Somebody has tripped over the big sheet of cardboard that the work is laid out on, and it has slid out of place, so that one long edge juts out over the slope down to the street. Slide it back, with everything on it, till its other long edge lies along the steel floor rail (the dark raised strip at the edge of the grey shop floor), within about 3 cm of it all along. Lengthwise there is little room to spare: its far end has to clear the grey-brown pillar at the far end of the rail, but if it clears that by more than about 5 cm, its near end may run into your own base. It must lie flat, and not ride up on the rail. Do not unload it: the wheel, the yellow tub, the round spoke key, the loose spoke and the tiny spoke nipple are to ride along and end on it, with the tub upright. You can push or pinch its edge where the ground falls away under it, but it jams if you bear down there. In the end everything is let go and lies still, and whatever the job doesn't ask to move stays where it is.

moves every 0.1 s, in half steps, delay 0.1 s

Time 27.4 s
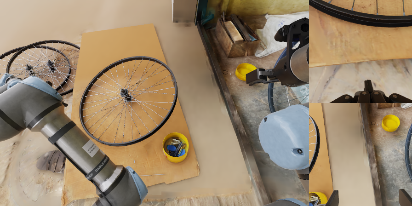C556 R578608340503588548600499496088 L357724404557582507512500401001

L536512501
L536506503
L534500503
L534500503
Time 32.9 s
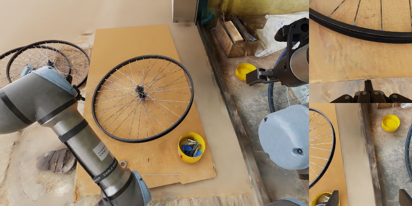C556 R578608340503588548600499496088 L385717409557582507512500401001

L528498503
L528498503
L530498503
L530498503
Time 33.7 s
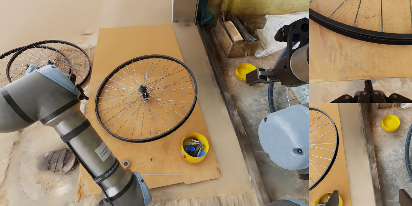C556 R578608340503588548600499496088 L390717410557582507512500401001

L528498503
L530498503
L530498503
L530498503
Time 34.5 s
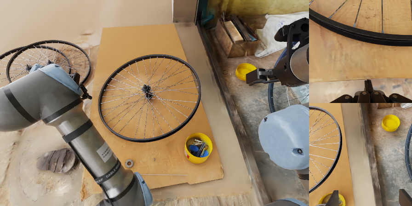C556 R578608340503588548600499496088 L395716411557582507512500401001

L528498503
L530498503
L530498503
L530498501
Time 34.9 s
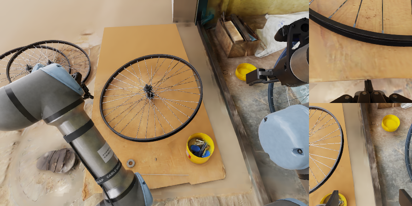C556 R578608340503588548600499496088 L398716412557582507512500401001

L530498501
L528498501
L528498501
L528498501
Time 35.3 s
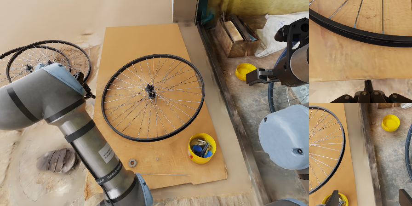C556 R578608340503588548600499496088 L401716412557582507512500401001

L530498503
L530498503
L530498503
L530498501
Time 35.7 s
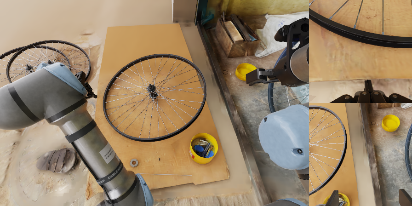C556 R578608340503588548600499496088 L403716413557582507512500401001

L528498501
L528498501
L528498501
L524498501
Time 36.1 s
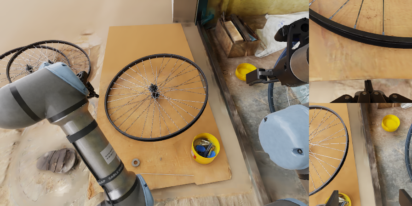C556 R578608340503588548600499496088 L406716413557582507512500401000

L522498501
L522498501
L522498501
L520500501
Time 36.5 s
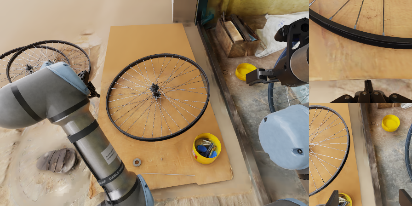C556 R578608340503588548600499496088 L408716414557582507512500401000

L520500499
L518500498
L518498498
L516498498
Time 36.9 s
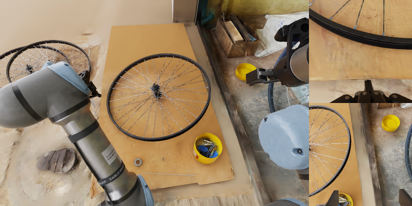C556 R578608340503588548600499496088 L409716414557582507512500401000

L516498498
L516498498
L516500498
L516500498
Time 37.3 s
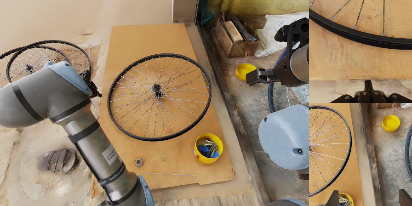C556 R578608340503588548600499496088 L410716414557582507512500401000

L516500498
L514498498
L514498498
L514498498
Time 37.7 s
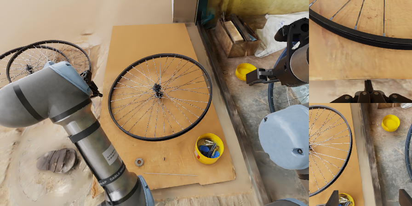C556 R578608340503588548600499496088 L411716414557582507512500401000

L514498498
L514500498
L514500498
L512500498
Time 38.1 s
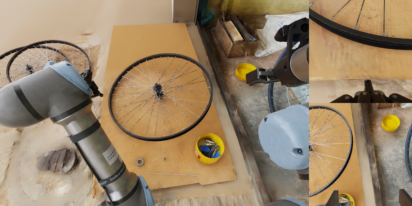C556 R578608340503588548600499496088 L412715415557582507512500401000

L510500498
L510500498
L508500496
L508500496
L508500496
L508498496
L508498496
L510498498
L512498498
L516500498
L520500499
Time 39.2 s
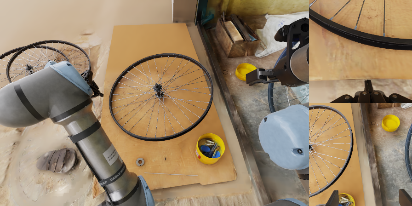C556 R578608340503588548600499496088 L412715415557582507512500401000

L522500499
L524498501
L526498501
L526498501
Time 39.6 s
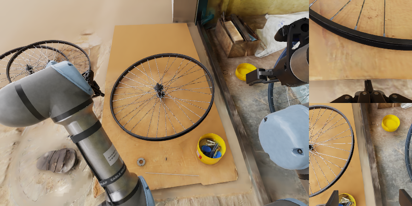C556 R578608340503588548600499496088 L414715415557582507512500401000

L526498501
L526498501
L528498501
L528500501
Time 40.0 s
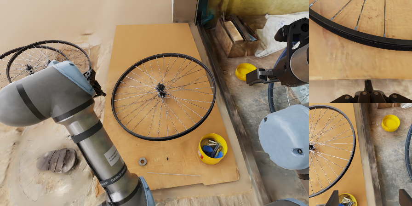C556 R578608340503588548600499496088 L416715415557582507512500401000

L528500501
L526500501
L522498499
L522498499
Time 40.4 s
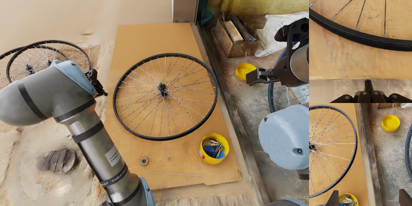C556 R578608340503588548600499496088 L419715416557582507512500401000

L520498499
L520498499
L520500499
L518500498
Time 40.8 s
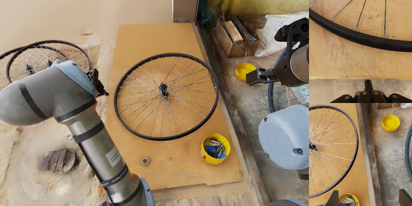C556 R578608340503588548600499496088 L420715416557582507512500401000

L518500498
L518498498
L516498498
L514498498
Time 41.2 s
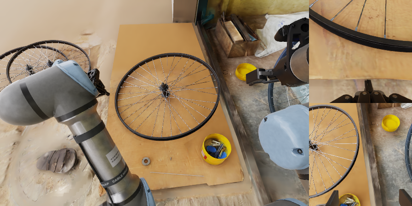C556 R578608340503588548600499496088 L421715416557582507512500401000

L514500498
L514500498
L516500498
L516500498
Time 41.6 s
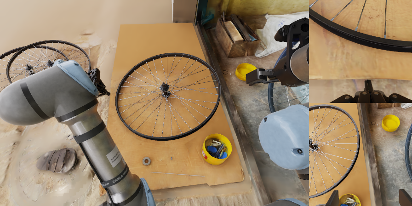C556 R578608340503588548600499496088 L422715417557582507512500401000

L516500498
L516498498
L516498498
L514498496
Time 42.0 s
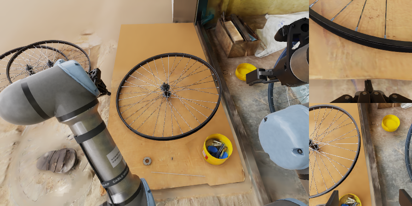C556 R578608340503588548600499496088 L423715417557582507512500401000

L512498496
L512500496
L510500496
L508500496
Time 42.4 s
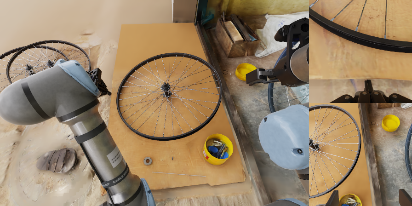C556 R578608340503588548600499496088 L424715417557582507511500401000

L508500496
L508498498
L508498498
L508498498
L508498496
L504504496
L500508496
L496512496
L492514496
L488516496
L486516496
L482512496
L480510495
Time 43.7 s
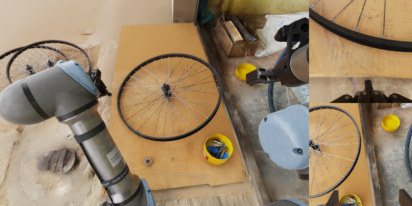C556 R578608340503588548600499496088 L423717416557582507511500401000

L474508495
L470504495
L460492493500500502540
L452478493500500502540
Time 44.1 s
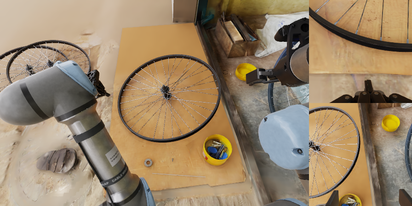C556 R578608340503588548600499496088 L421717416557582507511500401000

L442438490500500500540
L436398490500500500540
L436358492500500500540
L440334492500500500540
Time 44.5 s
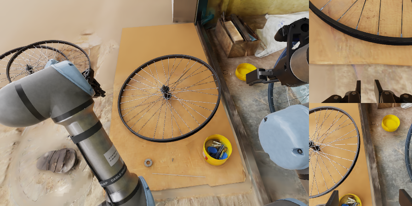C556 R578608340503588548600499496088 L414711415557582507511500401031

L456366495500500502540
L462370495500500502540
L468376495500500502540
L476406495500500500530
